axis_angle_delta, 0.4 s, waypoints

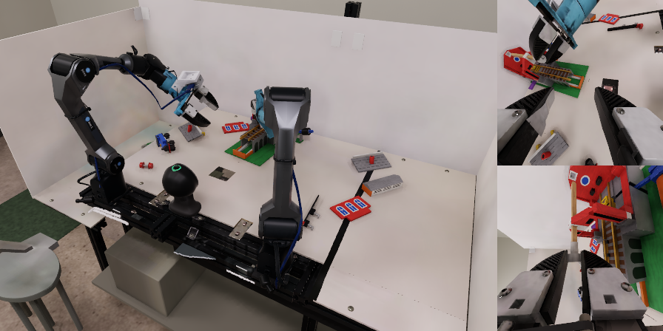R 446 20 296, 64 71 -29, -2 -36 -93, 22. L 307 118 318, 33 -67 -66, -94 -22 -25, 69. Camera -543 -509 840, 71 40 -57, 49 -87 0

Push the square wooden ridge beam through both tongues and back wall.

right position: 1.4 -0.2 0.0; rotation: -0.87 0.00 0.50 0.4; gripper: 0.0
left position: 0.0 0.0 0.0; rotation: -0.29 0.13 0.95 0.1; gripper: 6.9
